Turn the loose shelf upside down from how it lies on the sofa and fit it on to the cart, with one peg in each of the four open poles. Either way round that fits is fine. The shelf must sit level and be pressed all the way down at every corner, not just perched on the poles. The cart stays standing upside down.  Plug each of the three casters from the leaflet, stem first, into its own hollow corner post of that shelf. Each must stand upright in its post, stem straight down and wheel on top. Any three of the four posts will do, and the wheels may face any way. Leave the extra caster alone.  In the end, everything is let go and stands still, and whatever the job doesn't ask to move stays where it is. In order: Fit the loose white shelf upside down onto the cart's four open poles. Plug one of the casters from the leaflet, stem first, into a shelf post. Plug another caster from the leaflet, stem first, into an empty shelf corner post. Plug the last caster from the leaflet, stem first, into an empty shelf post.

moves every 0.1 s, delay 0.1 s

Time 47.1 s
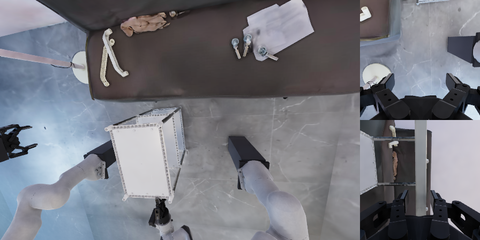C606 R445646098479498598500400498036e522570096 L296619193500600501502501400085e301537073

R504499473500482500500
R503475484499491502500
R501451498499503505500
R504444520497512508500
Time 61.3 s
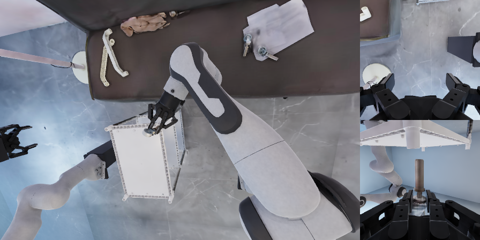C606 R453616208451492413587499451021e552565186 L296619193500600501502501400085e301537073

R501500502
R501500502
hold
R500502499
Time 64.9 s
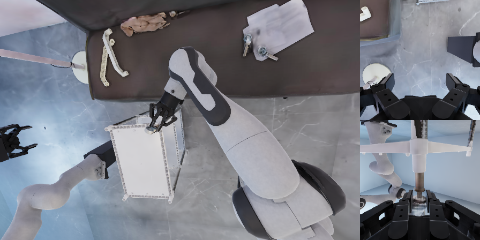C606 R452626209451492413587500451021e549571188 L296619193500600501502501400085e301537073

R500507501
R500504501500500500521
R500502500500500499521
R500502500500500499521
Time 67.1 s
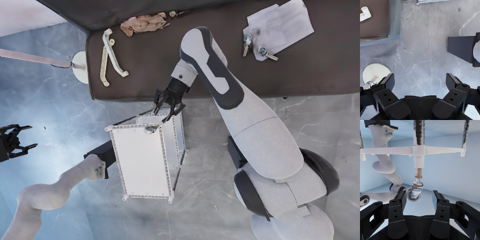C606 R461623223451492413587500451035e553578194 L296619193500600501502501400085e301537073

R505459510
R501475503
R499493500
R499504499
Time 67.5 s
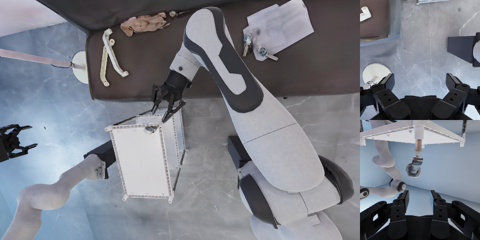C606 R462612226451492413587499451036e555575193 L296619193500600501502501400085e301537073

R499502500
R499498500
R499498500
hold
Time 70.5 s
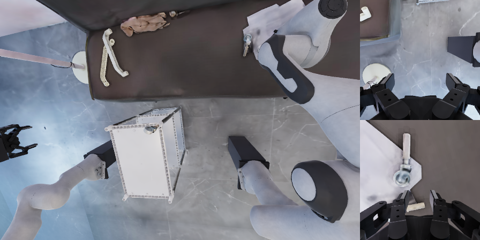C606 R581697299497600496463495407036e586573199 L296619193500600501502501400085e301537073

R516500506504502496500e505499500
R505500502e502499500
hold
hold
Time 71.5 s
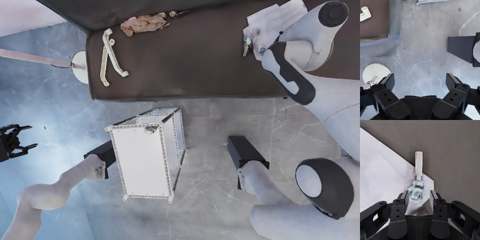C606 R588704299500600499460499408036e589576201 L296619193500600501502501400085e301537073

R506522499
R503519501
R501515501
R501513501
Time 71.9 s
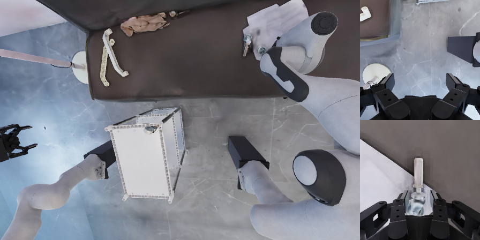C606 R590712298500600499460499408036e590580203 L296619193500600501502501400085e301537073

R501507501
R501505502
R501503502500500500464
R501502501500500500464
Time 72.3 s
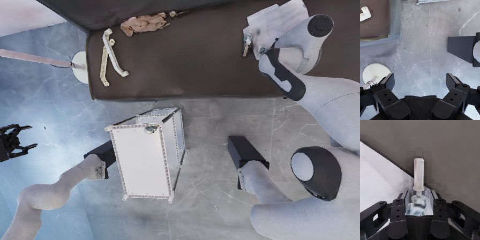C606 R590714299500600499460499408031e590582203 L296619193500600501502501400085e301537073

R501501500500500500469
R501500500500500500478
R501500500500500500478
R501500500500500500478
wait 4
R500493500
R499485500
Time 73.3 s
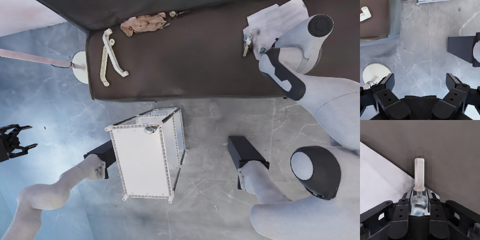C606 R590714299500600500460500408022e590581203 L296619193500600501502501400085e301537073

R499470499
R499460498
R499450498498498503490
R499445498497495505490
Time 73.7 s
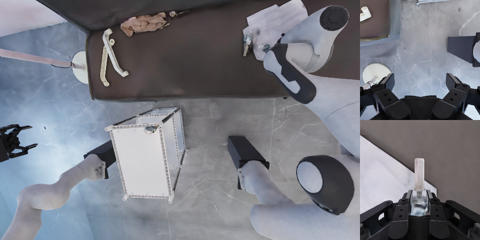C606 R590698299499600499461499408022e591573199 L296619193500600501502501400085e301537073

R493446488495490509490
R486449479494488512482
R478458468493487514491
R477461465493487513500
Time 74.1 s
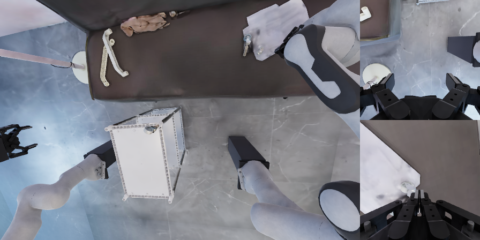C606 R585677292484598490478486403001e594562193 L296619193500600501502501400085e301537073

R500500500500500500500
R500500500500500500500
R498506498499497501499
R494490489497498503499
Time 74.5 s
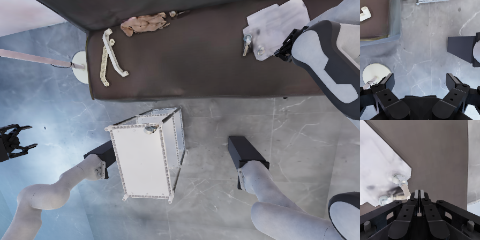C606 R582675287480597485484481403001e596559190 L296619193500600501502501400085e301537073

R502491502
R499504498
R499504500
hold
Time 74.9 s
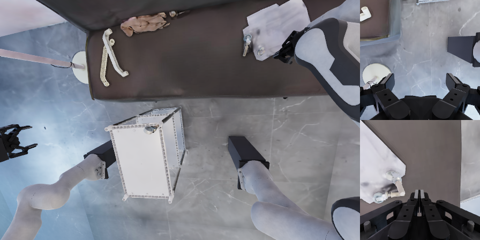C606 R583673288480597486484482403001e596558189 L296619193500600501502501400085e301537073

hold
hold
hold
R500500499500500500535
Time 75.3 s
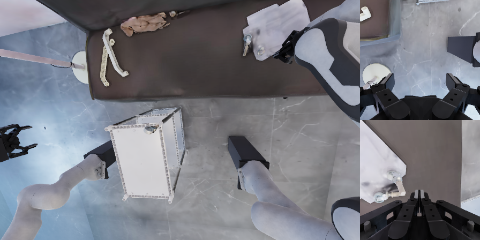C606 R583673288480597486484482403001e596558189 L296619193500600501502501400085e301537073

R500500499500500500535
R500500500500500500531
R500500500500500500522
R500500500500500500513
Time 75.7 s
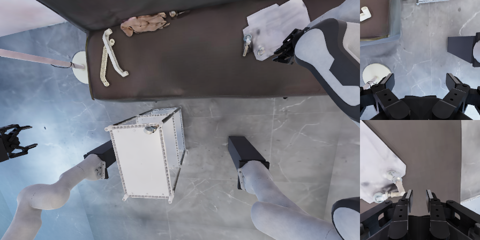C606 R583673288480597486484482403032e596558189 L296619193500600501502501400085e301537073

hold
hold
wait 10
R496502503501501493509
R492504506502502485509
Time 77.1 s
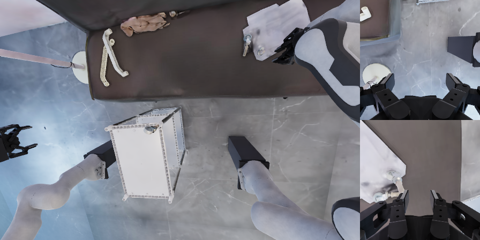C606 R583673288483598486482483403039e594558189 L296619193500600501502501400085e301537073

R486506508503502481506
R486506507502503482500
R494507508502503482500
R494508510502503482500
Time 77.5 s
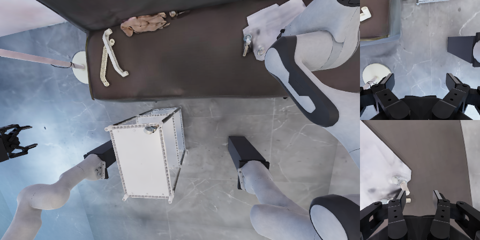C606 R578675291509599490476492403045e584559191 L296619193500600501502501400085e301537073

R489509509502503482500
R489509509502503482500
R491509509502502481500
R491510510502502481500
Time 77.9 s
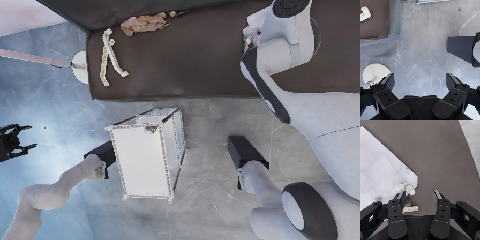C606 R573679293534594492472503404045e573566194 L296619193500600501502501400085e301537073

R490510510502503482500
R490510510502503482500
R492510509502502483500
R492509508502502486500
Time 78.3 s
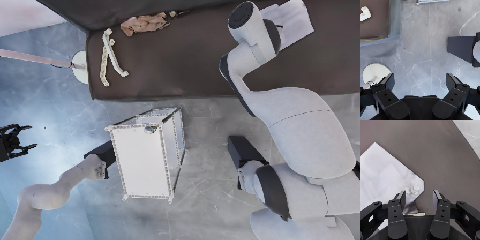C606 R569684296557582494470513405045e563577197 L296619193500600501502501400085e301537073

R494507507502502489500
R496504506501501491500
R496504505501501493500
R495504504501501493500
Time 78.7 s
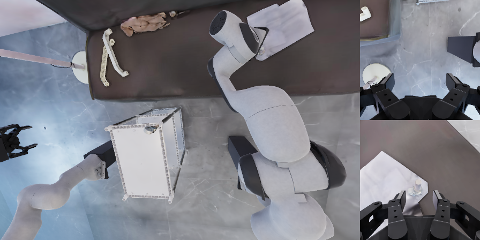C606 R566687298567574494470519406045e556587199 L296619193500600501502501400085e301537073

R496504504501501493500
R495504504501501493500
R495503503500501495500
R498500503
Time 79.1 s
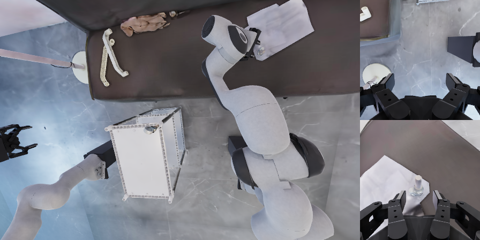C606 R565689299573568494471523407045e554595199 L296619193500600501502501400085e301537073

R500499502
hold
hold
hold
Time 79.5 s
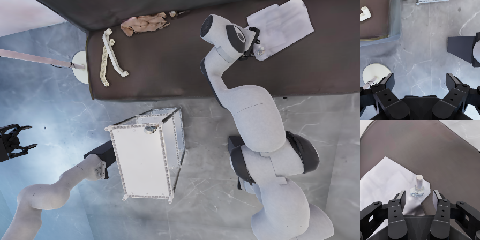C606 R565688299574567493471523407045e553597200 L296619193500600501502501400085e301537073

hold
hold
hold
R507504499500499500500
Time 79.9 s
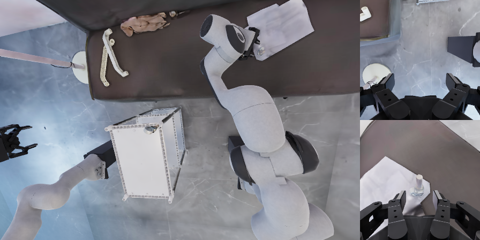C606 R565688299574567493471523407045e553596200 L296619193500600501502501400085e301537073

R516507497500498499500
R522509495
R520508495500499499500
R515509497500499500491
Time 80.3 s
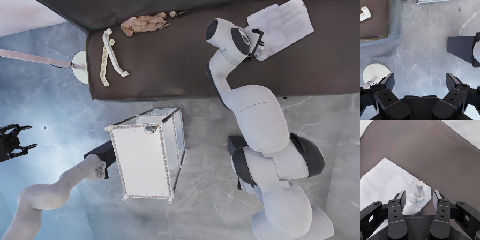C606 R572692298574567494473522406045e554594200 L296619193500600501502501400085e301537073

R513511498500499500491
R511509499500500500494
R508506499
R503503500501500500464
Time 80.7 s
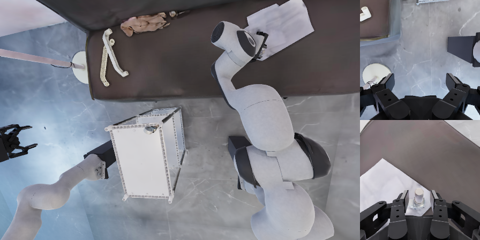C606 R577695298574567494473522406036e556593200 L296619193500600501502501400085e301537073

R501502500501500499464
R500500500500500499468
R500499500500500500478
R499500501500500500488
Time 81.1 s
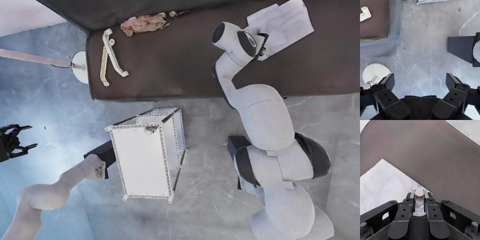C606 R577695298574566495473523406011e556593200 L296619193500600501502501400085e301537073

R500501500500500500489
R500501500500500500489
R500500500500500500489
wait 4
R500493500
R500486500
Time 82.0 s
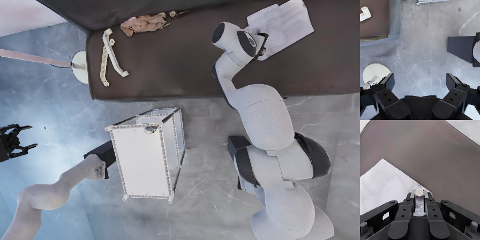C606 R577695298574567495473523406011e556592200 L296619193500600501502501400085e301537073

R503488499501500505490
R507495497502499509490
R513502496503499515490
R515502495504499518490
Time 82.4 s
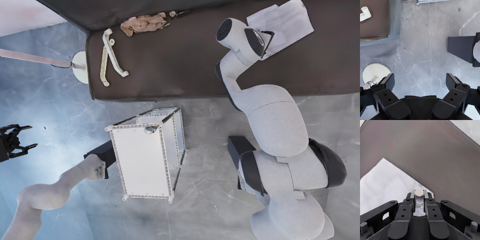C606 R579692298566575497471522407011e561583199 L296619193500600501502501400085e301537073

R513501495504499520490
R514502494504498519490
R512505495504499519490
R512505495504499519490
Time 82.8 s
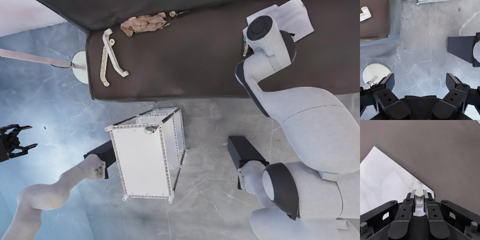C606 R585693297543590503466519408011e573571197 L296619193500600501502501400085e301537073

R512505495504499520490
R512505496505499520490
R511507496505499519490
R510508496504498519490
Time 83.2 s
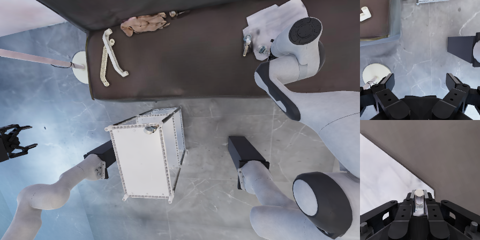C606 R590695296516598510462515409011e587566195 L296619193500600501502501400085e301537073

R509509496504498519490
R510508497504499520490
R510510498505499520490
R507511499505499520490
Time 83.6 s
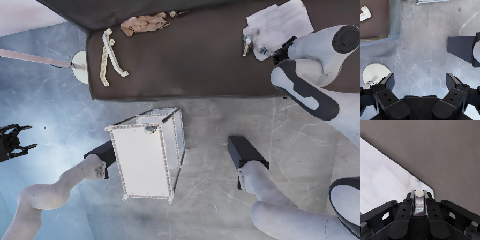C606 R594699295488598515460509409011e605568194 L296619193500600501502501400085e301537073

R507512499505499519490
R506513498505499519490
R503507500503499512490
R502507500503499510490
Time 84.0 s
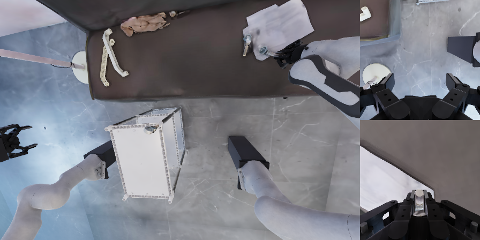C606 R598703294465591521459505409011e622575191 L296619193500600501502501400085e301537073

R498506501502499511490
R501509500503499513490
R507508498501499507490
R500504500501500506490
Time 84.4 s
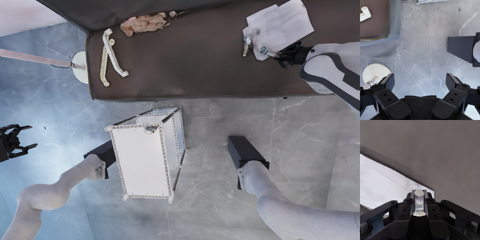C606 R600706294452585523460502409011e632582189 L296619193500600501502501400085e301537073

R495503501502499507490
R501508499502499510490
R507510497502500510490
R502505500502500506490
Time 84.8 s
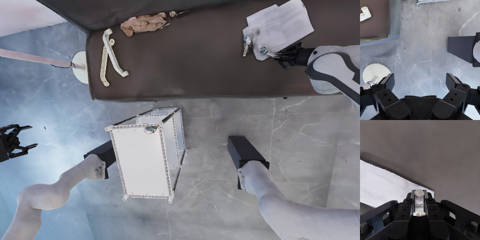C606 R600708294443578524460499408011e637587187 L296619193500600501502501400085e301537073

R496501501
R495501500
R499501499
R501502498
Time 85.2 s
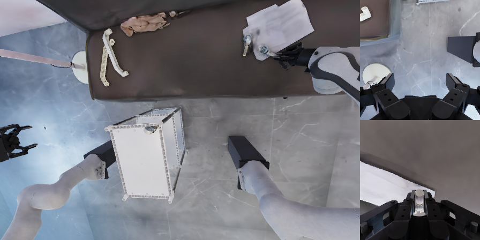C606 R599708295442577526460500408011e639590186 L296619193500600501502501400085e301537073

R500502498
R499501498
hold
hold
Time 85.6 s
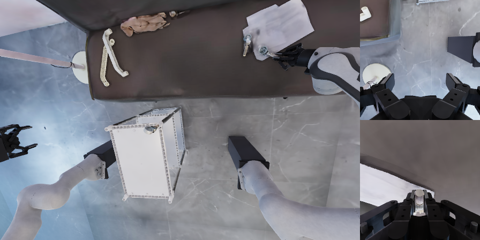C606 R599708295442577525460500408011e639590186 L296619193500600501502501400085e301537073

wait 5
R500504500
R500509500
R500510501
R500509502
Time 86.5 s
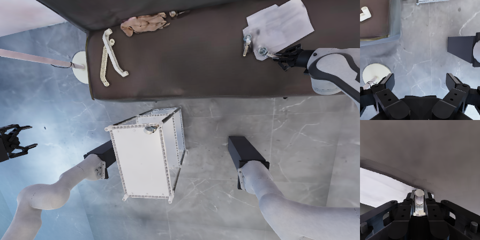C606 R599711294442577525460500408011e639591187 L296619193500600501502501400085e301537073

R500504502
R500504501
R500504501499500500525
R500503501499500500525
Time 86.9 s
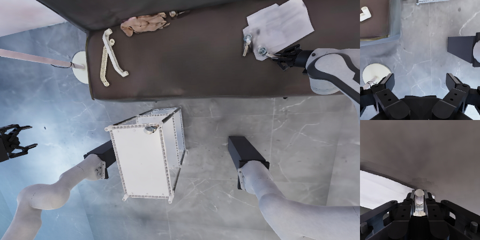C606 R599711295442577525460500408012e639592187 L296619193500600501502501400085e301537073

R500503500500500500524
R500501501500500501514
R500501500500500501505
hold
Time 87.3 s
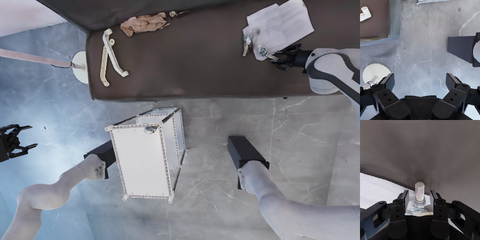C606 R599712295441577525460499408036e638593187 L296619193500600501502501400085e301537073

hold
hold
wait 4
R497494502498500496500
R494489503497500492500
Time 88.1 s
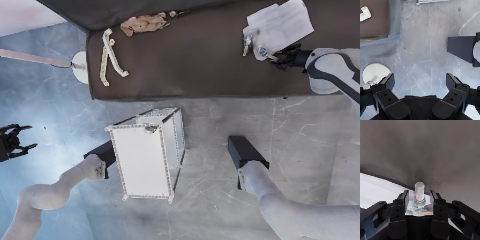C606 R599712295442578524460499408036e636590188 L296619193500600501502501400085e301537073

R490482505494500486500
R488481505493501484500
R489484505492501483500
R490486504493501484500
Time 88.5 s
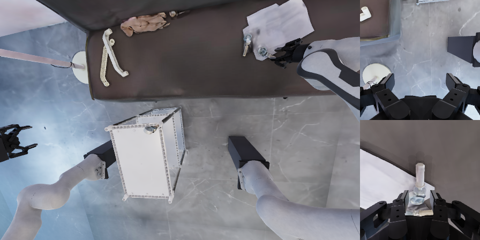C606 R594704297459590517460500408036e623580193 L296619193500600501502501400085e301537073

R492489504493500484500
R491488505493500484500
R491490506493501484500
R490491507493501484500
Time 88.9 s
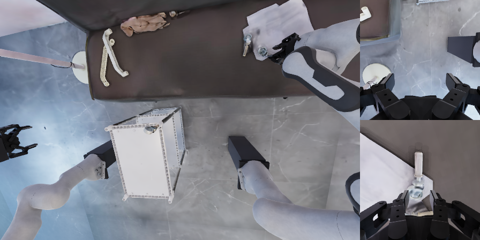C606 R589699298480598508460499408036e608573196 L296619193500600501502501400085e301537073

R494494505494501487500
R496495505496501491500
R498497504497501493500
R497498504497500492500
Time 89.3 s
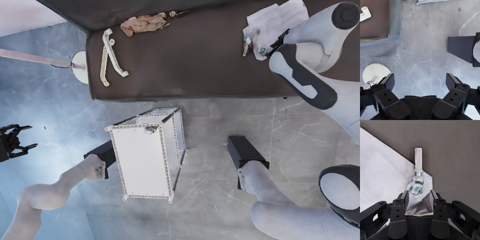C606 R587698299495600501459499409036e597573199 L296619193500600501502501400085e301537073

R496497504498500494500
R498497503
R504499501
R503499501
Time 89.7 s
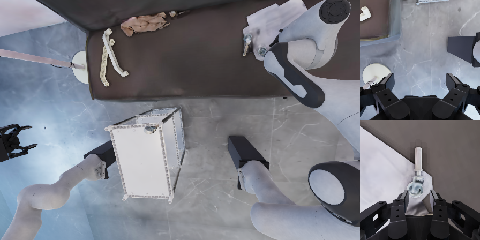C606 R586698300500600499459499409036e594574199 L296619193500600501502501400085e301537073

R498498502
R498498501
hold
hold
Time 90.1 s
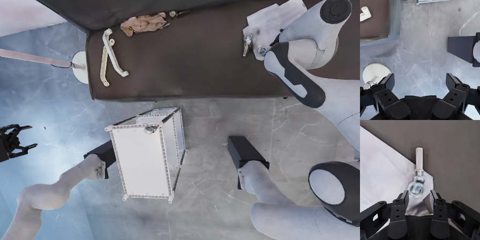C606 R586697301500600499459500409036e594574199 L296619193500600501502501400085e301537073

hold
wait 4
R504511498
R509521496
R512529496
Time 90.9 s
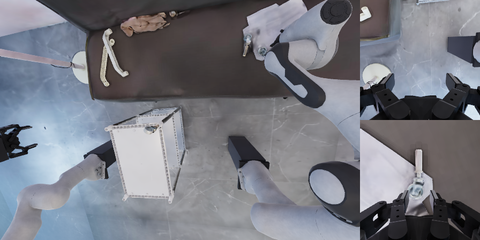C606 R587701299500600499459499409036e595575200 L296619193500600501502501400085e301537073

R512528497
R507522498
R503519500
R501516502
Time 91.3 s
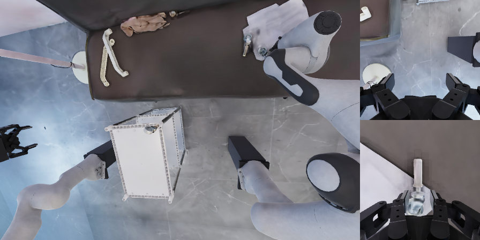C606 R590711297500600499459499409036e596580202 L296619193500600501502501400085e301537073

R501513503
R501508502
R500505502
R501503502501499500464
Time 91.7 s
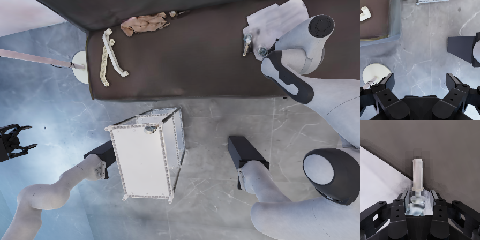C606 R590714298500600499459499409036e596582203 L296619193500600501502501400085e301537073

R501502502501500500464
R501501501500500500468
R500501501500500500478
R500501501500500500478
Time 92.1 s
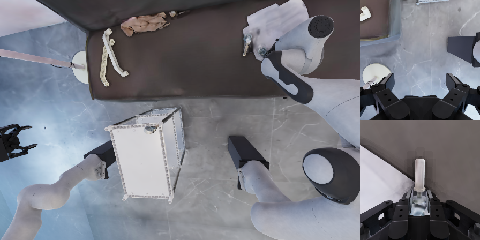C606 R590714298499600500460499408022e596582203 L296619193500600501502501400085e301537073

R500501501500500500478
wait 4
R500493500
R500486500
R501469499
R500458498
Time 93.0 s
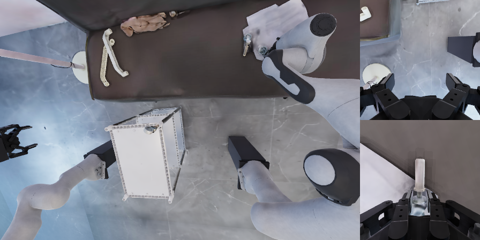C606 R591710299500600500460500408022e596579201 L296619193500600501502501400085e301537073

R500447497498497502490
R499444497497494505490
R493444487495490509490
R487447478493487511490
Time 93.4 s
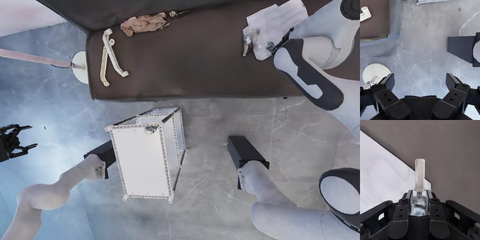C606 R590690298496600497466495406022e598569196 L296619193500600501502501400085e301537073

R478455467492486512490
R476460464493487512490
R475462461493487512490
R476461461493486512490
